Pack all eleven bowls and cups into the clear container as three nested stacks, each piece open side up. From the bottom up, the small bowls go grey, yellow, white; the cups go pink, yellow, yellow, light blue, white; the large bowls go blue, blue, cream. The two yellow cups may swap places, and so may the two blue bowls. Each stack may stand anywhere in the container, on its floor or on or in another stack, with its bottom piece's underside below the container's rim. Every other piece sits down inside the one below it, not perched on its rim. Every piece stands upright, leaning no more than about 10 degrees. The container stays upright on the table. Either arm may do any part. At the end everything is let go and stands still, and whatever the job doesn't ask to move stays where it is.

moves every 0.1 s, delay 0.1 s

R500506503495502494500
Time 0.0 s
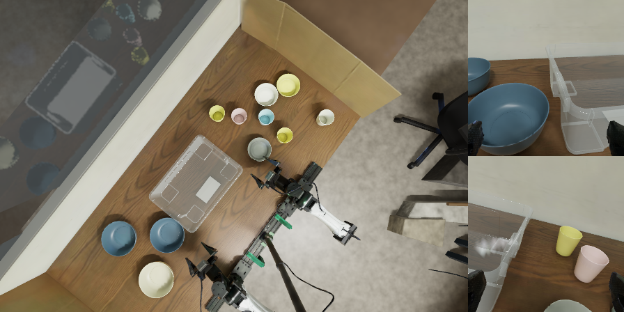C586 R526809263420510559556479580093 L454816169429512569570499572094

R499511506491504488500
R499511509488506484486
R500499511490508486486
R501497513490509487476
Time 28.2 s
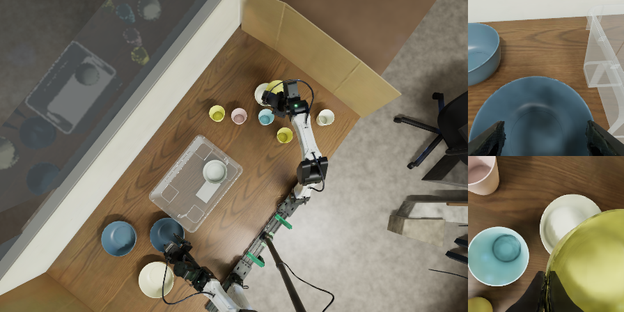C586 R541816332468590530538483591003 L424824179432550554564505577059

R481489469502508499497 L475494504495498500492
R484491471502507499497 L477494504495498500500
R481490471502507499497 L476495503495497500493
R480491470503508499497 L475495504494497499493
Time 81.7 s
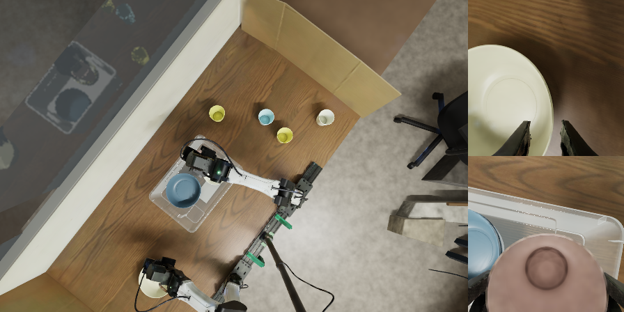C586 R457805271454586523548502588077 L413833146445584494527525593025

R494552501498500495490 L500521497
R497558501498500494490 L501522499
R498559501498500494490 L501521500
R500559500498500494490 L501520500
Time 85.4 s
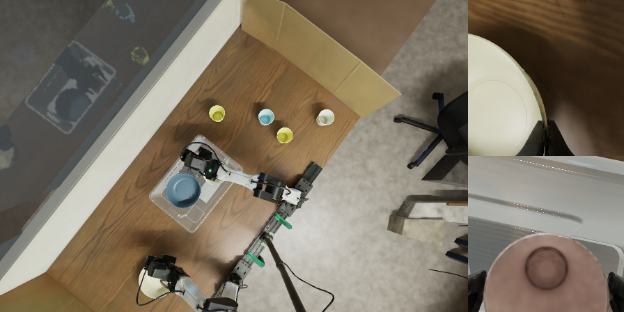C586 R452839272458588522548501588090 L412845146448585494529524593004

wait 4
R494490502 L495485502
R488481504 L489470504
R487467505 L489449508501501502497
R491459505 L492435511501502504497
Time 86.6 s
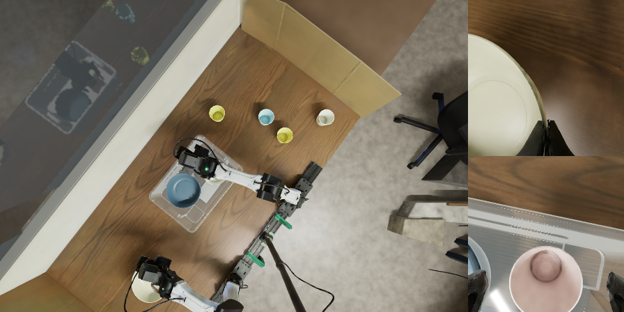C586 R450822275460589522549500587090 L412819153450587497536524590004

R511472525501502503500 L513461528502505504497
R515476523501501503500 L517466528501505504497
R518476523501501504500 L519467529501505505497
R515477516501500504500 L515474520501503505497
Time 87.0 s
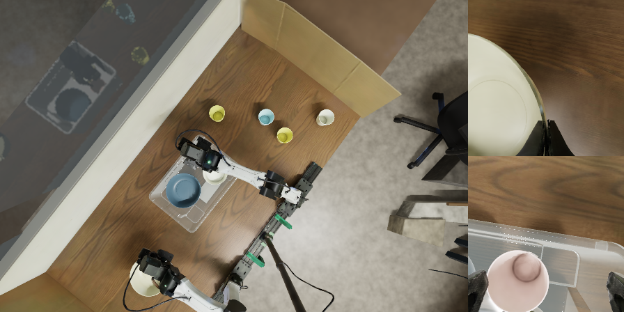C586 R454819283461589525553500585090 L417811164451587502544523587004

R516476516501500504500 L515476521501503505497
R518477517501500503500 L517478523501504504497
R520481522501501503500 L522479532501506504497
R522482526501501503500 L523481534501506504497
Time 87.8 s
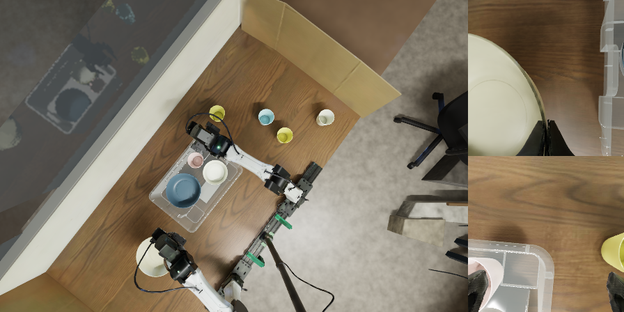C586 R463815300460587529558499581090 L429803186450585514560523577004

R518488524501500503500 L518498534499506502497
R517488524501500504500 L517498534499506502497
R515490525501500504500 L517497534499506502497
R515492526501501504500 L517497533499506502497
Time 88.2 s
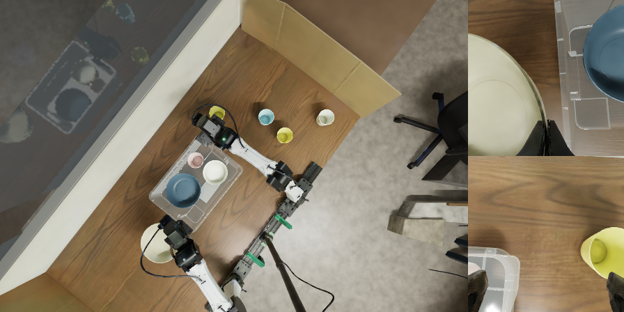C586 R469815309460586531561500579090 L436803199451585519567523570004

R514495526501501504500 L517497533499506502497
R513499526501500503500 L517497533499506502497
R512505525500500502500 L517497534499507502497
R512510525500500502500 L517498534499507502497
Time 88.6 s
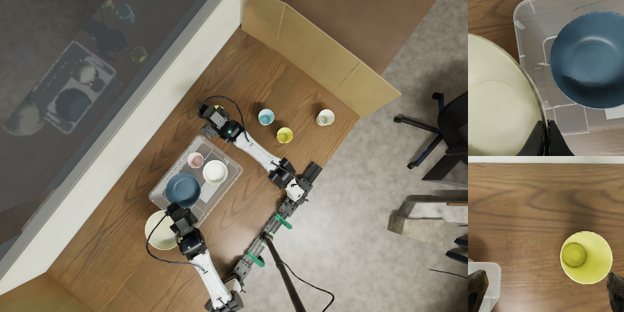C586 R473814318459585534564500577090 L441803211453585524574523563004

R510516524 L517498534498507501497
R510520522499500502500 L518498533498507501497
R508519512 L512498522499505502497
R508525506497499499500 L511499520499505502497
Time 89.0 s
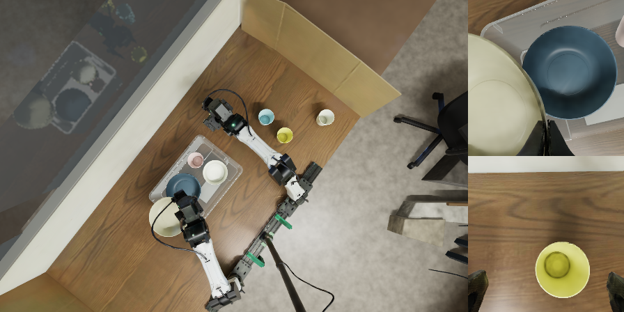C586 R476816326457582537566500576090 L447803222456585528579523556004

R507528503497498499500 L510498519499504502497
R507530503496499499500 L511498521499505502497
R508526501496499498500 L510500514498504501497
R507524500496499498500 L508500511498504501497
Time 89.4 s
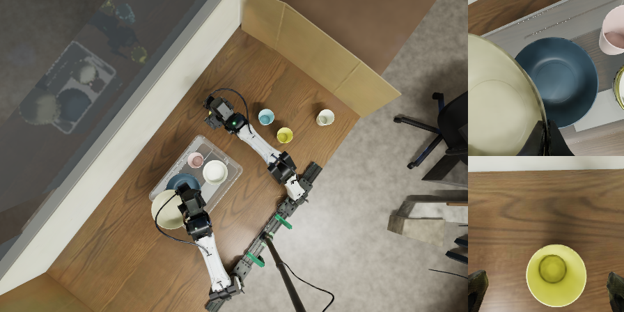C586 R476821328457582537566500575090 L449803228457585530582523553004

R505521499497498499500 L507499510499504502497
R505521498497498499500 L508500511499504502497
R506522498497499498500 L509500511499504501497
R506522498496499498500 L508500511499504501497
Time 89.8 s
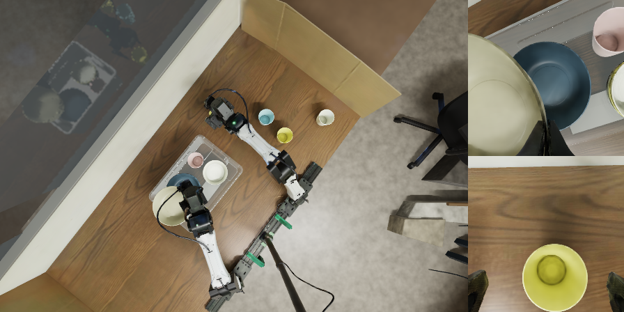C586 R476823328457582537565500576090 L450803232457585531583523551004

R506521498497499498500 L507500509499504501497
R507521498497499499500 L508501509498504501497
R507520498497499499500 L509501508498503501497
R507517498497499498500 L508501505499503500497
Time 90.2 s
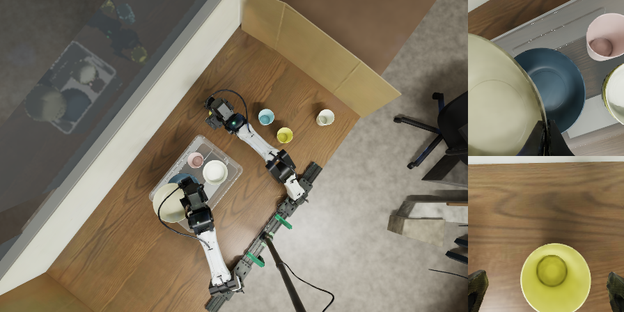C586 R476826328457582537565500576090 L451802234458585532584523549004

R506513498497499499500 L506501502
R506512498497499499500 L504500501
R506512498497499499500 L504500501
R506512498497499499500 L504500501
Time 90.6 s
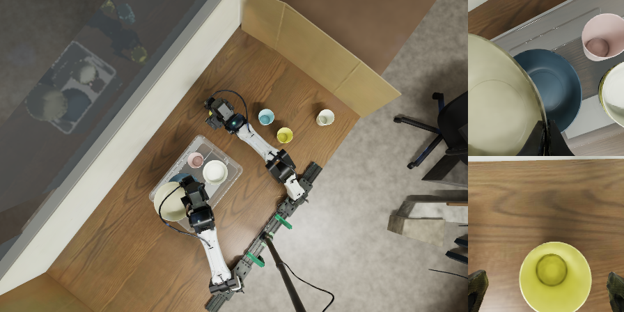C586 R477827328457583537565500576090 L452803235458585533584523548004

R505510498 L504500501
R502507498 L503500500
R500503499
hold
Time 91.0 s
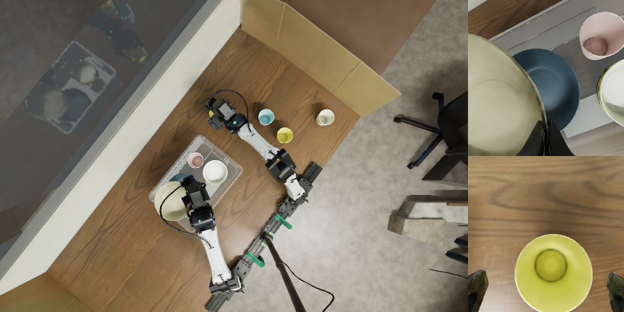C586 R478830328457584535565502576090 L452803235458585533585524547004

hold
hold
hold
R501503501 L504505509
R501507503 L507511517
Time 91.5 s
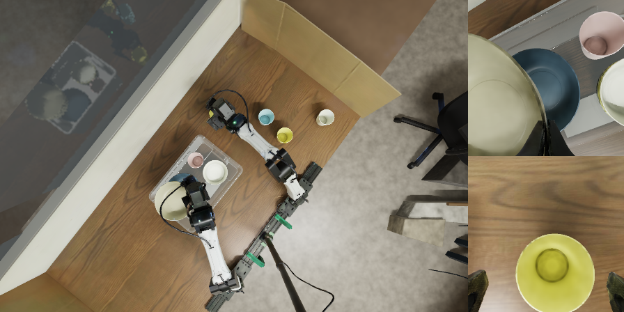C586 R478830328457584534565502576090 L453803235458585533585524547004

R502512503 L508523519
R503516503 L506533515
R504518501 L502539508499497501497
R503518500 L501548499496496500497
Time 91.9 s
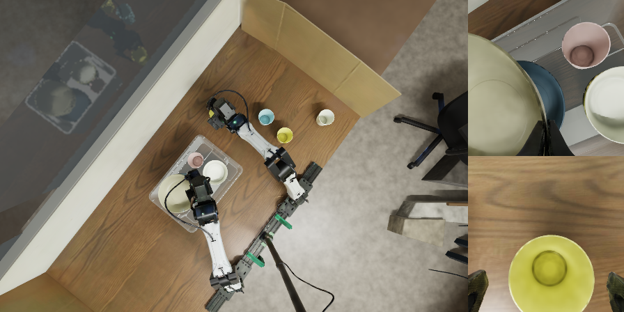C586 R478834329457583535565502576090 L456810243459583537586523545004

R502516499 L499555494495496500497
R501514499 L498554493496496500497
R501509499 L498542491496496500497
R501507499 L499536490496496500497
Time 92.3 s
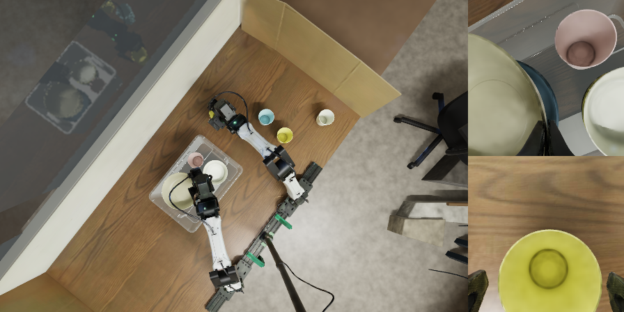C586 R479838329457584535565502576090 L456821244459584536586523545004

R501505499 L498532492497497500497
R501505499 L499532492496497500497
R501505499 L499530491496497500497
R500505500 L498528491496497500497
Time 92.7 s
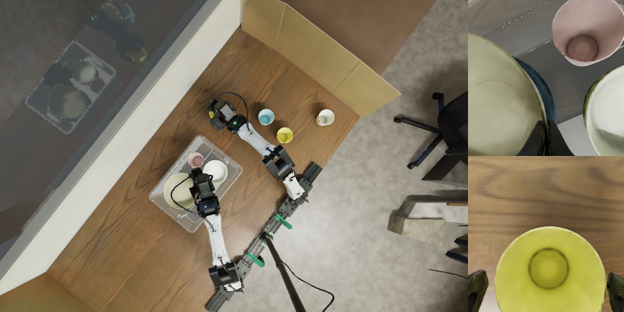C586 R479839329457583535565502576090 L456827244459584536586523545004

R500505500 L498525491497497500497
R500505500 L498524492497497500497
R500504500 L498522491496497500497
R499503501 L498520492496497500497
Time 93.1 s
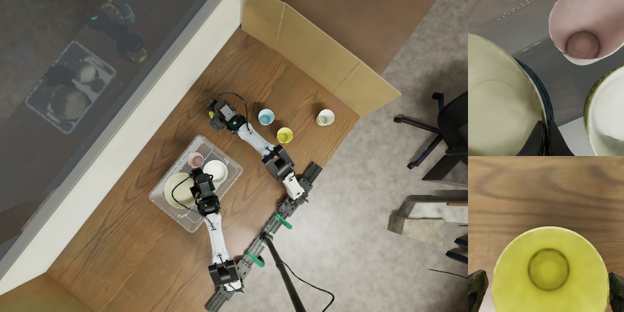C586 R478840329457584535565502576090 L456830244459584536586523545004

R498502503 L497517494497497500497
R497500504 L497515496497497500497
R495497506 L497513499498497500497
R494492506 L496510499498497501497
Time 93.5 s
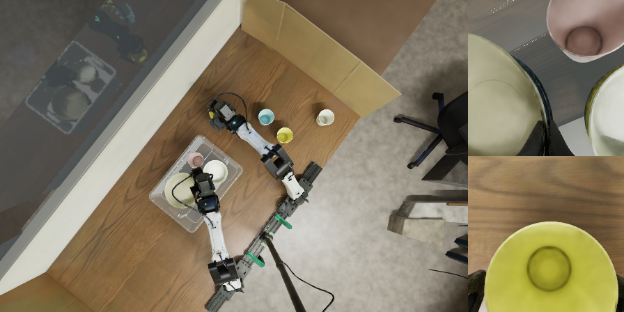C586 R479844329459585533565502576090 L456833244459585534586524545004

R494489507 L497505499499497501497
R495488506 L497502500500497501497
R495488506 L497500500501497501497
R495489505 L497501500
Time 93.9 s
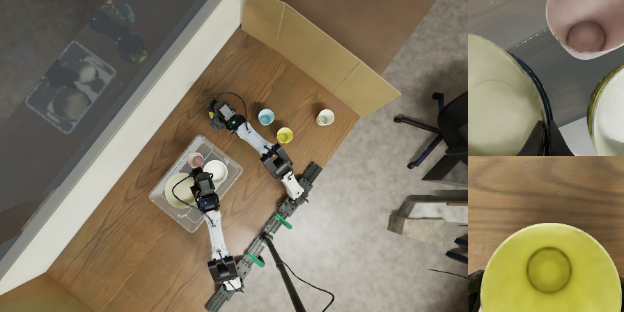C586 R478844329459585533565502576090 L456834244459585533586524545004

R495489505 L497501500
R496491504 L497501499
R498494502 L498501500
R499497501
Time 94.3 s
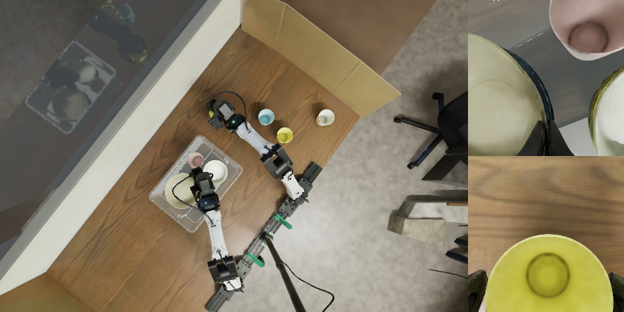C586 R477841330457584534565502576090 L456834244458585532585524547004

hold
hold
hold
hold
R500499500500500500477 L500501499499500499517
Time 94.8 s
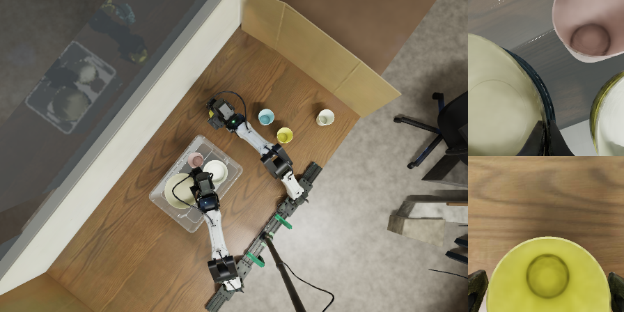C586 R477841330457584534565502576090 L455834244457584532584525548004

R500499500500500500477 L500501499499500500517
R500500500500500500489 L500501499500500499512
R500499500500500500490
R500500500500500500490
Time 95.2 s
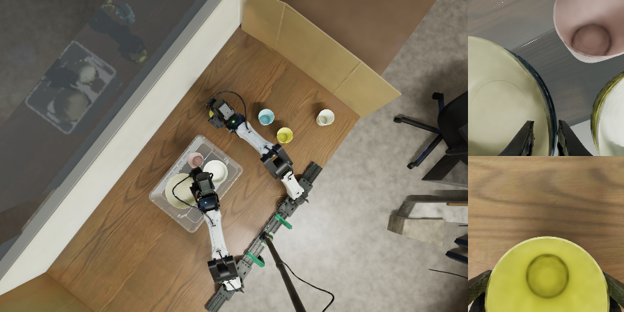C586 R477841330457584534565502576077 L455834244457584532584525548020

R500500500500500500490
L500488506
L498474512
L498474514
R496488505 L498466497506505499500
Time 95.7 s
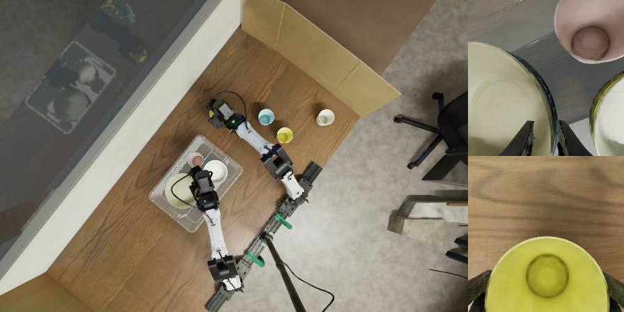C586 R477841330458584534565502576077 L455827247457584532584525548020

R491476510 L499463475507508498500
R490462510 L500463463508510498500
R492456506 L497458461511510499500
R496461501 L498469465509510499500
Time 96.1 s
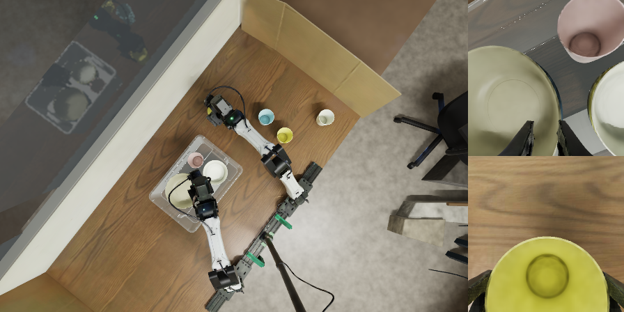C586 R475831332458585533565502576077 L454819240459582541587521544020

R496460497502499501490 L501483465506511498500
R495458493501498501490 L502490466506512497500
R494456492502497502490 L503490467506511497500
R490454489503496503490 L503486467507511498500
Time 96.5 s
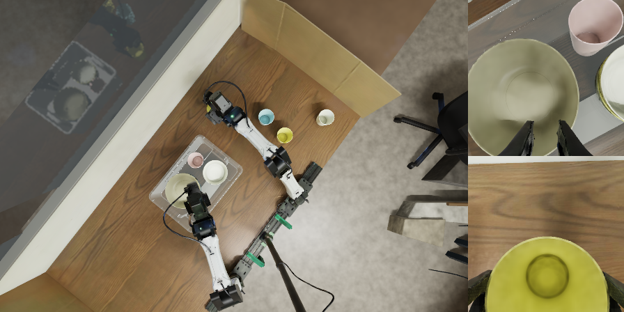C586 R476818332459585533565502576077 L453815228465579550591516539020

R490457482502495502490 L504485468508512498500
R488459480502495502490 L504487468508512498500
R485461473502493502490 L504488468508512498500
R484465467502492502490 L505488467508513498500
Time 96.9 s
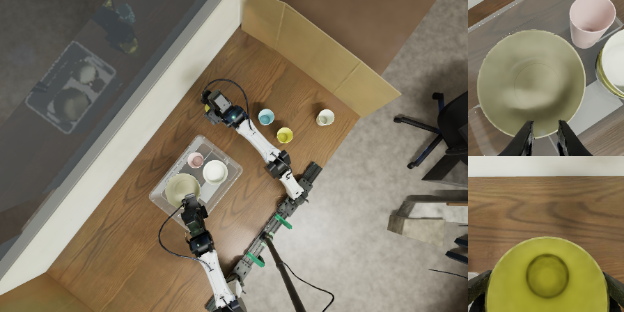C586 R474807327457585532562502578077 L452811220469576557593512534020

R486472468501492501490 L506490471508513498500
R489473463502491502490 L506488468509514498500
R491469460503491504490 L507488465510515498500
R496473466503493503490 L508491473508513499500
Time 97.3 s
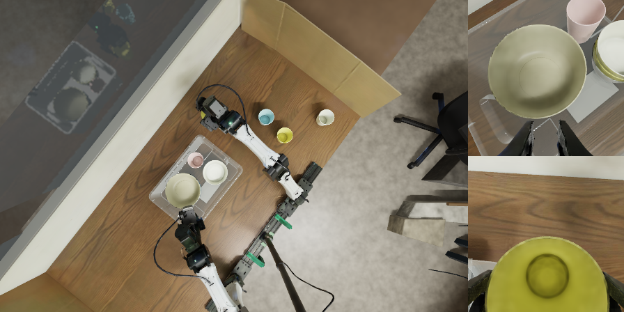C586 R471804318456586528556502583077 L450808210475572565596508527020

R495475463502493503490 L511490473509514499500
R494480460502492503490 L511491468510516498500
R492486454501491502490 L509490459511517497500
R490485451501490502490 L511486459513518498500
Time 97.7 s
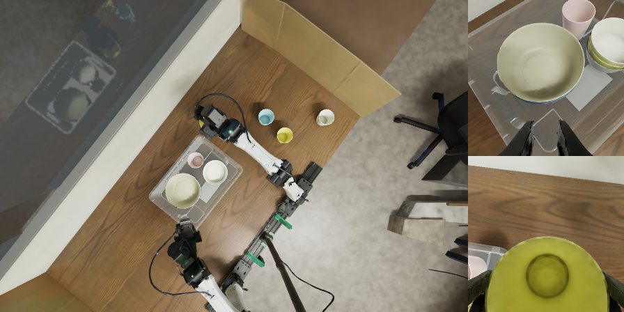C586 R469801308454585525550502587077 L448805199482567572598504521020

R490485453501490502490 L514485464514520499500
R493487458502491502490 L516485470514519500500
R496489466502493502490 L516487478513518501500
R498492473501494502490 L514486483513516502500
